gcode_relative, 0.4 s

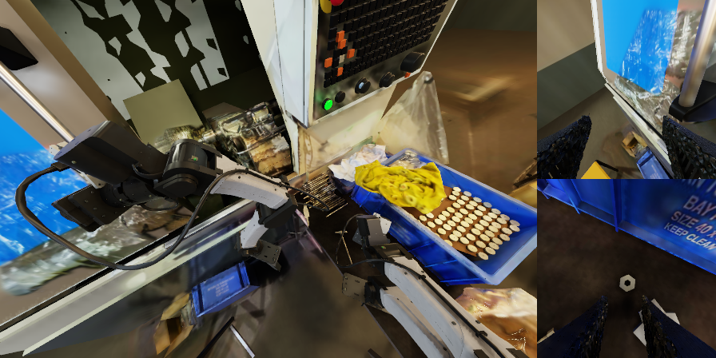R 207 -206 27, 56 -16 -81, -25 -97 2, 38. L -93 424 531, -38 91 -19, 88 29 -37, 76. Camera -81 -3 733, 50 36 -79, 36 -91 -18

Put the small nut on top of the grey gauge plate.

T1 G91 G1 X-0.1 Y1.1 Z0.7 A0.1 B0.2 C0.1 S37.2
T2 G91 G1 X0.0 Y0.0 Z0.0 A0.0 B0.0 C0.0 S76.1
